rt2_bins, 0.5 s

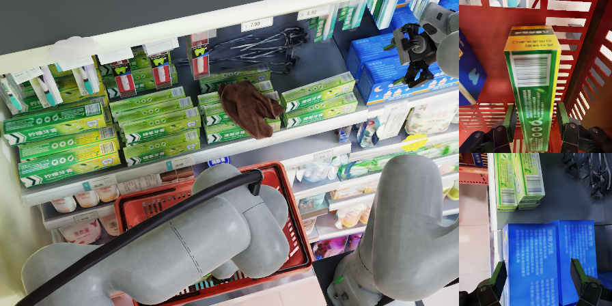R 472 -521 108, 34 41 -85, 93 -3 36, 84. L 250 31 -385, 4 34 -94, -99 -8 -7, 55. Camera -268 113 1250, 47 -14 -87, -28 -96 0

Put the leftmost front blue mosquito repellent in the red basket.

0 128 130 111 128 128 126 10 129 113 175 129 125 131 93
